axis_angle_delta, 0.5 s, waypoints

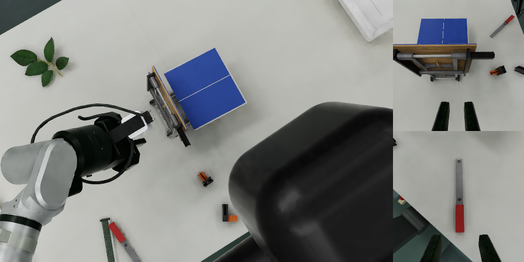R 57 -223 67, 40 31 -86, 61 -79 0, 43. L 345 105 182, -6 -62 -79, -99 11 -1, 17. Camera 156 80 1167, 13 -9 -99, -56 -83 0

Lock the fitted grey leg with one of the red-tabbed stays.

right position: 1.3 1.0 -5.0; rotation: -0.30 0.94 -0.13 0.3; gripper: 3.4
left position: 0.0 0.0 0.0; rotation: 0.03 0.95 -0.30 0.1
